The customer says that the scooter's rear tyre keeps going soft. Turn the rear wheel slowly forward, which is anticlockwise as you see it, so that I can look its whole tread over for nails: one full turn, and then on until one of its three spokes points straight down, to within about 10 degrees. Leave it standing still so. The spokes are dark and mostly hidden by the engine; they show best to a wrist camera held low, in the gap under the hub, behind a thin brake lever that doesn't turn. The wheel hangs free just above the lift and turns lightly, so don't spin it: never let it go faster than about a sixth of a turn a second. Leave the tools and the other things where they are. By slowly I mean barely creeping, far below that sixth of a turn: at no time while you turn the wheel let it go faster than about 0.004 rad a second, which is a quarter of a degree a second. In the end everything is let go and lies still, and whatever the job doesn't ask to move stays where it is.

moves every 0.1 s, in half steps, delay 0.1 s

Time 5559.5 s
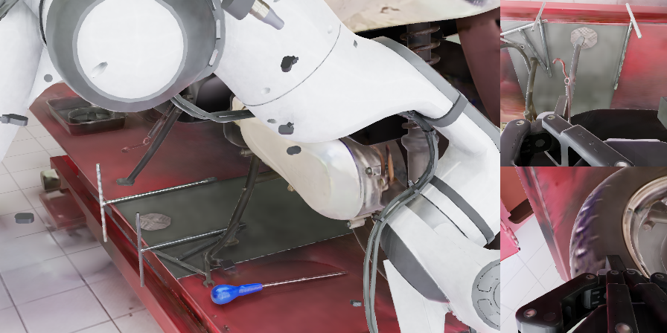C521 R583624451518550585480417553000e481518377 L410566561540589523449501586088e288522474

R520474492502506494500
R520474492502506497500
R520474492502506494500
R520474492503506492500
R520474492503506495500
R520474492502508497500
R520474492503506495500
R520474492503506492500
R520474492502506494500
R520474492502506497500
R520474492502506494500
R520474492503506492500
R520476492503506495500
R520476492502506497500
R520474492503506495500
R520474492503506492500
R520474492503506495500
R520474492502506497500
R520474492503506495500
R520474492503506492500
R520474492502506494500
R520474492502506497500
R520474492502506494500
R520474492503506492500
R520476492503506495500
R520476492502508497500
R520476492503506495500
R520476492503506492500
R520474492503506495500
R520474492503506495500
R520474492503506495500
R520476492503506492500
R520476492503506492500
R520476492503506492500
R520476492503506492500
R520476492503506492500
R520476492503506492500
R520476492503506492500
R520476492503506492500
R520476492503506492500
R520476492503506492500
R520476492503506492500
R520476492503506492500
R520476492503506492500
R520476492503506492500
R520476492502506494500
R520476492502506497500
R520476492502506494500
R520476492503506492500
R520476492502506494500
R520474492502506497500
R520474492502506494500
R520476492503506492500
R520476492502506494500
R520476492502506497500
R520476492502506494500
R520476492503506492500
R520474492502506494500
R520474492502506497500
R520474492502506494500
R520474492503506492500
R520476492503506495500
R520476492502508497500
R520476492503506495500
R520474492503506492500
R520474492502506494500
R520474492502506497500
R520474492502506494500
R520474492503506492500
R520476492503506495500
R520476492502508497500
R520476492503506495500
R520474492503506492500
R520474492503506495500
R520474492502506497500
R520474492503506495500
R520474492503506492500
R520474492502506494500
R520476492502506497500
R520476492502506494500
R520476492503506492500
R520474492502506494500
R520474492502506497500
R520474492502506494500
R520474492503506492500
R520476492503506495500
R520476492502508497500
R520474492503506495500
R520474492503506492500
R520474492502506494500
R520474492502506497500
R520474492502506494500
R520474492503506492500
R520476492503506492500
R520476492503506492500
R520476492503506492500
R520476492503506492500
R520476492503506492500
R520476492503506492500
R520476492503506492500
R520476492503506492500
R520476492503506492500
R520476492503506492500
R520476492503506492500
R520476492503506492500
R520476492503506492500
R520476492503506495500
R520474492502508497500
R520474492503506495500
R520474492503506492500
R520474492502506494500
R520474492503506495500
R520474492502506494500
R520474492503506492500
R520474492502506494500
R520474492503506495500
R520474492502506494500
R520474492503506492500
R520474492502506494500
R520474492503506495500
R520474492502506494500
R520474492503506492500
R520474492502506494500
R520474492503506495500
R520474492502506494500
R520474492503506492500
R520474492502506494500
R520474492502506497500
R520474492502506494500
R520474492503506492500
R520474492503506495500
R520474492502506497500
R520474492503506495500
R520474492503506492500
R520474492502506494500
R520474492502506497500
R520474492502506494500
R520474492503506492500
R520474492503506495500
R520474492502508497500
R520474492503506495500
R520474492503506492500
R520474492502506494500
R520474492503506495500
R520474492502506494500
R520474492503506492500
R520474492502506494500
R520474492502506497500
R520474492502506494500
R520474492503506492500
R520474492502506494500
R520474492502506497500
R520474492502506494500
R520474492503506492500
R520476492503506492500
R520476492503506492500
R520476492503506492500
R520476492503506492500
R520476492503506492500
R520476492503506492500
R520476492503506492500
R520476492503506492500
R520476492503506492500
R520476492503506492500
R520476492503506492500
R520476492503506492500
R520476492503506492500
R520476492503506495500
R520476492502508497500
R520476492503506495500
R520476492503506492500
R520474492503506495500
R520474492503506495500
R520474492503506495500
R520476492503506492500
R520476492502506494500
R520476492502506497500
R520476492502506494500
R520476492503506492500
R520476492502506494500
R520476492502506497500
R520474492502506494500
R520474492503506492500
R520474492502506494500
R520474492502506497500
R520474492502506494500
R520474492503506492500
R520476492502506494500
R520476492502506497500
R520476492503506495500
R520474492503506492500
R520474492502506494500
R520474492502506497500
R520474492503506495500
R520474492503506492500
R520476492502506494500
R520476492502508497500
R520476492502506494500
R520476492503506492500
R520476492502506494500
R520474492502506497500
R520474492502506494500
R520474492503506492500
R520476492502506494500
R520476492502506497500
R520476492502506494500
R520476492503506492500
R520474492502506494500
R520474492502506497500
R520474492502506494500
R520474492503506492500
R520476492503506495500
R520476492502508497500
R520476492503506495500
R520474492503506492500
R520474492503506492500
R520474492503506492500
R520474492503506492500
R520474492503506492500
R520476492503506492500
R520476492503506492500
R520474492503506492500
R520474492503506492500
R520476492503506492500
R520476492503506492500
R520474492503506492500
R520474492503506492500
R520476492503506492500
R520474492503506495500
R520474492502506497500
R520474492503506495500
R520474492503506492500
R520476492502506494500
R520476492502506497500
R520476492502506494500
R520476492503506492500
R520476492502506494500
R520474492502506497500
R520474492502506494500
R520474492503506492500
R520476492502506494500
R520476492502506497500
R520474492503506495500
R520474492503506492500
R520474492502506494500
R520476492502506497500
R520474492502506494500
R520474492503506492500
R520474492502506494500
R520474492502506497500
R520474492502506494500
R520474492503506492500
R520476492503506495500
R520476492502508497500
R520476492503506495500
R520474492503506492500
R520474492503506495500
R520476492502506497500
R520474492503506495500
R520474492503506492500
R520474492502506494500
R520474492502506497500
R520474492502506494500
R520474492503506492500
R520476492503506495500
